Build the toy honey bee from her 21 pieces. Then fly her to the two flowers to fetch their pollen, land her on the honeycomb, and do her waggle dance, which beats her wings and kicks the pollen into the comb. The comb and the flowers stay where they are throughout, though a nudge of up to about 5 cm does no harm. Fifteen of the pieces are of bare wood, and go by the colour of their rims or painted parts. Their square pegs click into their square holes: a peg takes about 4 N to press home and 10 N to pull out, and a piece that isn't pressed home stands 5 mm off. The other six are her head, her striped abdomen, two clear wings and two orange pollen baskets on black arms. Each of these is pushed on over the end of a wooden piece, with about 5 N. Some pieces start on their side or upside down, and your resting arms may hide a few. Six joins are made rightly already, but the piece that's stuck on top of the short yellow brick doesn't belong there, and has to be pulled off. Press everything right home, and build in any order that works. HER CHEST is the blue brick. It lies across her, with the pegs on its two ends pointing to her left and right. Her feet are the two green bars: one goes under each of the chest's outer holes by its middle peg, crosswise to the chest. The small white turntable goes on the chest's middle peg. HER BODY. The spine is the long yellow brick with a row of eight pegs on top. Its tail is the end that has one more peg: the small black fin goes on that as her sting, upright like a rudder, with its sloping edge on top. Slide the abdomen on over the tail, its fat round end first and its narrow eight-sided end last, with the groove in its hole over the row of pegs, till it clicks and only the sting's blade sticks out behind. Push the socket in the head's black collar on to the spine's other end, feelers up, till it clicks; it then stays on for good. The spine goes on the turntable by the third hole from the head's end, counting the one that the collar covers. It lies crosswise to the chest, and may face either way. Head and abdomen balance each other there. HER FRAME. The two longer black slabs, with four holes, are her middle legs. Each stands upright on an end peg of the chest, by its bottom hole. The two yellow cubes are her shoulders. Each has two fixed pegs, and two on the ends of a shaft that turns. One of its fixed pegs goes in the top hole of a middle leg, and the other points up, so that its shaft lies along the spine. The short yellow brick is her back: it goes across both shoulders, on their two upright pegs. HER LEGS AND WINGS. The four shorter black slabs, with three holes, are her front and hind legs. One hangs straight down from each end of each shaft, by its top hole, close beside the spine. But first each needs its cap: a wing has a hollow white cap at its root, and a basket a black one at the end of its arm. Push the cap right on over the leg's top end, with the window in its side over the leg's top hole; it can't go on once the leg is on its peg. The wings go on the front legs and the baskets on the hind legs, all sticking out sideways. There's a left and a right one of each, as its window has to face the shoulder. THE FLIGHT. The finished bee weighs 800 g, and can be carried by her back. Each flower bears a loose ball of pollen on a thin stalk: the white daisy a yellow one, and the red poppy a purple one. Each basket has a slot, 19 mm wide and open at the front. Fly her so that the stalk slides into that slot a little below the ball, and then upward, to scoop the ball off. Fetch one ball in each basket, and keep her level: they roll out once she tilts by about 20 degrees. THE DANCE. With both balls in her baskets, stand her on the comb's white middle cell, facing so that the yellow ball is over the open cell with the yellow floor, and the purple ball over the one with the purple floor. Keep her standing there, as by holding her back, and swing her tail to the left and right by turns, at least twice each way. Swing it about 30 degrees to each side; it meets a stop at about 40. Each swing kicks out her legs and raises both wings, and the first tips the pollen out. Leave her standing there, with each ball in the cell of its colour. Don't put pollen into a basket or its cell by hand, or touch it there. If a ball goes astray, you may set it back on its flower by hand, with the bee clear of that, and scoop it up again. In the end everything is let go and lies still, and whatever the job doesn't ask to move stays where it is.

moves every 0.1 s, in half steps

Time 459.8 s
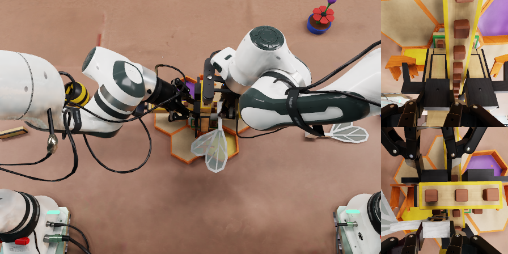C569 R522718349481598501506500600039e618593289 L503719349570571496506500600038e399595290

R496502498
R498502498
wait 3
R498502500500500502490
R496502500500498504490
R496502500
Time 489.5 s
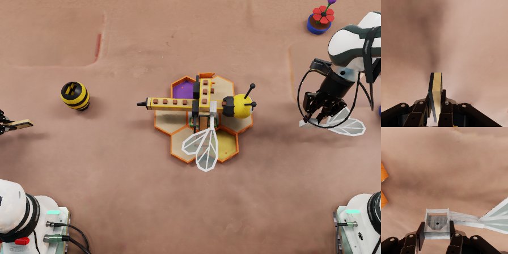C569 R594732343470584455595529491039e633591290 L350742346557581512483497599016e360592287

R446452472516512502490 L570478504500514494490
R444454478518514502490 L574476506500516492490
R434448480520516504490 L586470508500518490490
R450460484518514502490 L566476508500516494490
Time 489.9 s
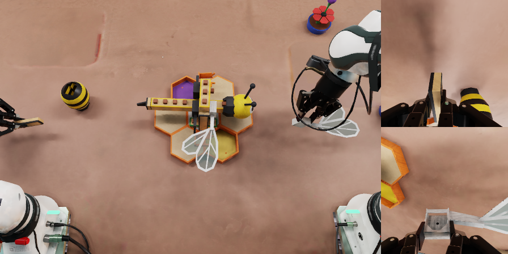C569 R585724341465585461594533488039e634589279 L361738347562578509491496599016e360591283

R448456484518514502490 L568474508500514492490
R444454486520516502490 L574472508502516492490
R436448486522518504490 L586468508502518490490
R450460488518514502490 L570474508500514492490
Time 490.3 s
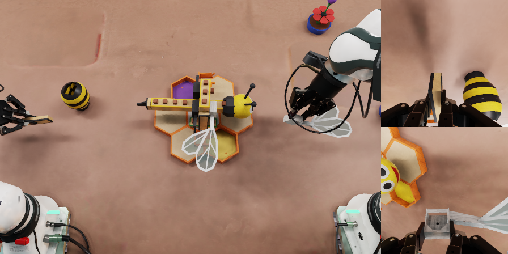C569 R577717340461587468592536486039e637589270 L371734348567574505499494600016e361591279

R450458486520514502490 L574472512502512492490
R446454488520516502490 L578470514502512490490
R436448488522518504490 L590466516502514488490
R450460488518514502490 L574474516502510490490
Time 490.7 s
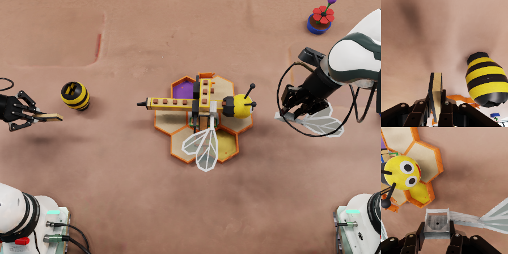C569 R568709339458588476591539484039e639590261 L381730348571571501507492599016e361591277

R450456488520514504490 L578474516502510490490
R448454490520516504490 L582472516502512488490
R440446490522518506490 L594466516502514486490
R454460490518516504490 L574474516502510490490
